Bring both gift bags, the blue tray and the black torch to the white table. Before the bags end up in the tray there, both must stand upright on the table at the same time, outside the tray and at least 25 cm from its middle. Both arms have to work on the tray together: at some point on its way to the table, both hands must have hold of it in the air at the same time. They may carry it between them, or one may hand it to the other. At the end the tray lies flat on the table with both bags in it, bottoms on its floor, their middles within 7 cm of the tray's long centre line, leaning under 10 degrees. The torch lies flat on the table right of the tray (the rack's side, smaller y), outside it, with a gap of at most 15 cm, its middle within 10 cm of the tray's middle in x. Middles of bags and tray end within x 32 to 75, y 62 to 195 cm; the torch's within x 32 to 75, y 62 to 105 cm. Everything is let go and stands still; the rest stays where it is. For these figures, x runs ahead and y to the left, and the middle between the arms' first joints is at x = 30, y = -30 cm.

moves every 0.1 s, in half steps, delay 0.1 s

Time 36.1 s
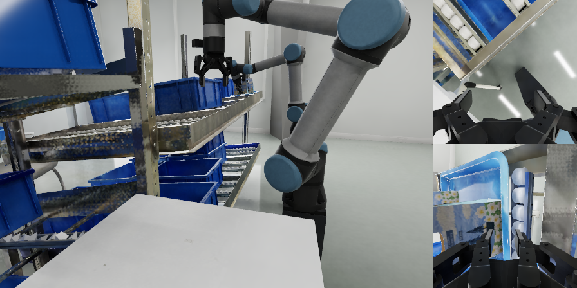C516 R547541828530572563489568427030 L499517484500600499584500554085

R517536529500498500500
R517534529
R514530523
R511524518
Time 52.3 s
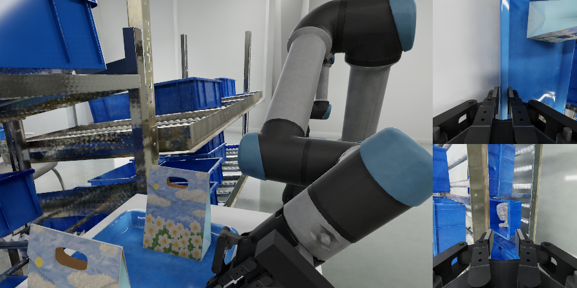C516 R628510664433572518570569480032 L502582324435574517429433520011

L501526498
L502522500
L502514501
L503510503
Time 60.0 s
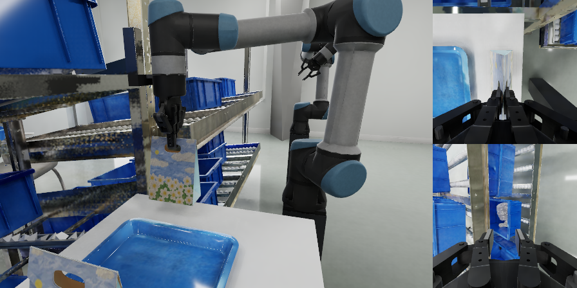C516 R628510664433572518570569480032 L475548402501600500527500596003

L498558509
L500534500500498500527
L500518502500500500527
L500504502500500500527
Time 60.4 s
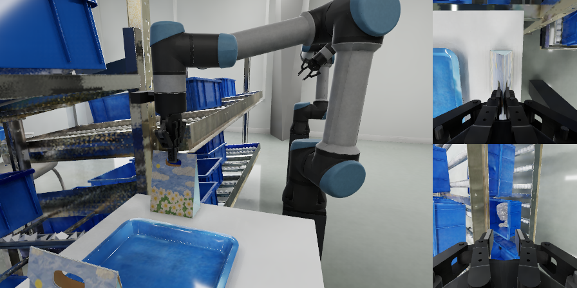C516 R628510664433572518570569480032 L475556403500600500527500596010

L500504502500500500514
hold
hold
hold
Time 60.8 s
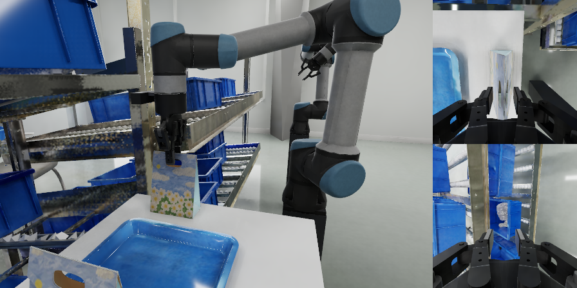C516 R628510664433572518570569480032 L475557403500600500527500596030

hold
L500472500
L500444500
L495424464
L491426430
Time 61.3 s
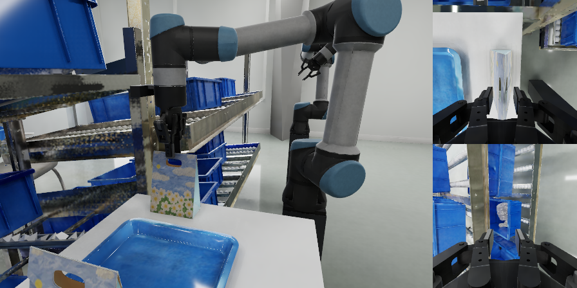C516 R628510664433572518570569480032 L475551403500600500527500596030

L487454380
L484482360
L484504343500502500505
L482504344500502500505
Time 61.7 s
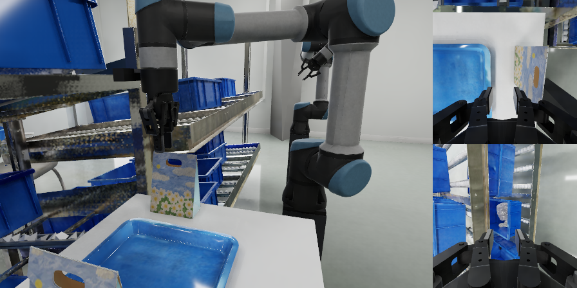C516 R628510664433572518570569480032 L472543383500600500527500596030

L484504343500500500506
L484504343
L484504343
L484504343
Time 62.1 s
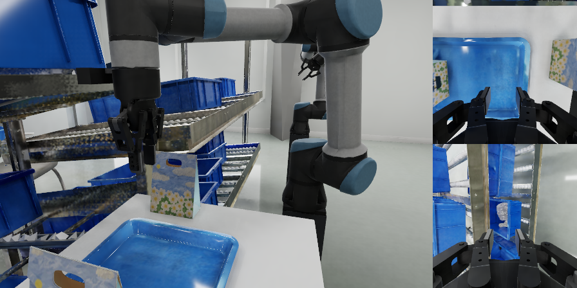C516 R628510664433572518570569480032 L469544355500600500527500596036

L484504343
L484506343
L483506348502502500505
L484506351502502500505
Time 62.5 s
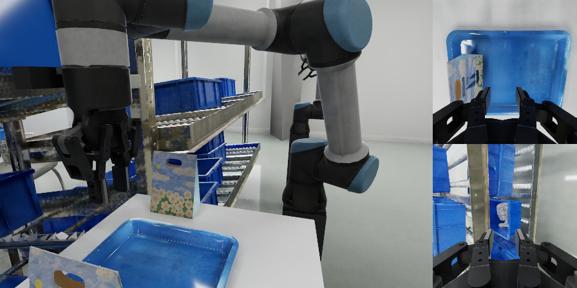C516 R628510664433572518570569480032 L466544326500600500527500596037

L489506381502502500506
L492506409
L497506455
L499504480
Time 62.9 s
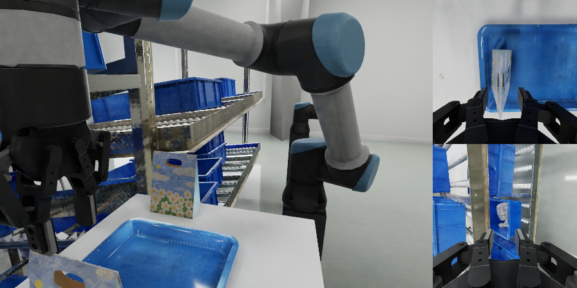C516 R628510664433572518570569480032 L464544306500600500528500596042

L502506500
hold
hold
hold
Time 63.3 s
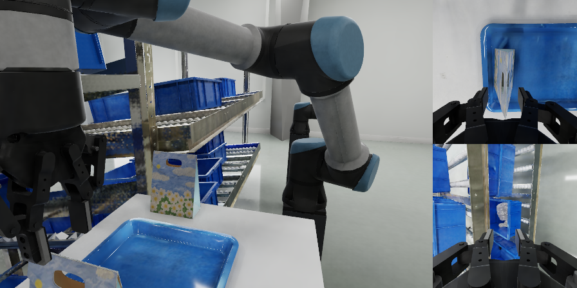C516 R628510664433572518570569480032 L464545305500600501528499596042

hold
L499526502500502500491
L497554505500504500491
L498570509500506500484
L496564509498508500492
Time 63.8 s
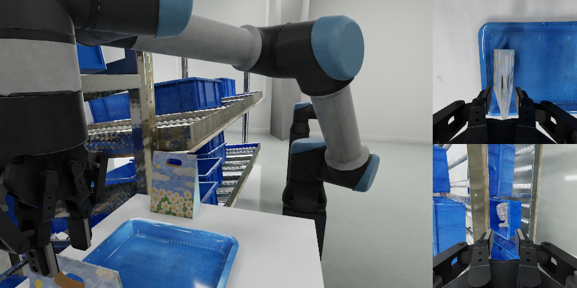C516 R628510664433572518570569480032 L464551306500600501530499596033

L498536507498506500467
L497514503500502500474
L500496500500500500475
L500496500500500500491
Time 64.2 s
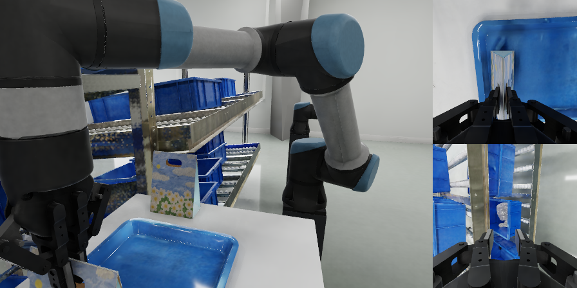C516 R628510664433572518570569480032 L463558307500600501532499595005

L500498500498500500495
hold
L500484500
L500468502
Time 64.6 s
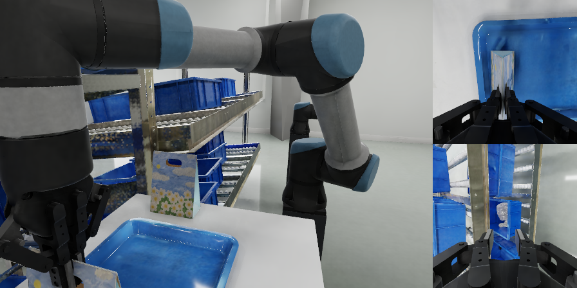C516 R628510664433572518570569480032 L463558306500600500532500595005

L500450500
L500442500
L500446500
L500460500
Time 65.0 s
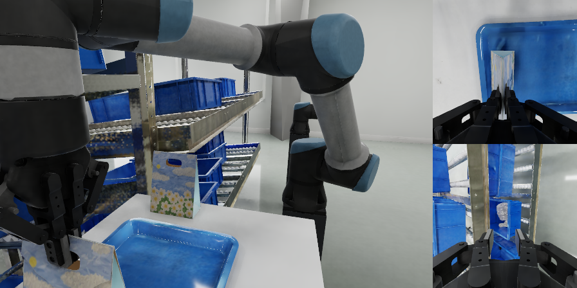C516 R628510664433572518570569480032 L464549307500600500532500595005

L498482500
L498492499
hold
hold
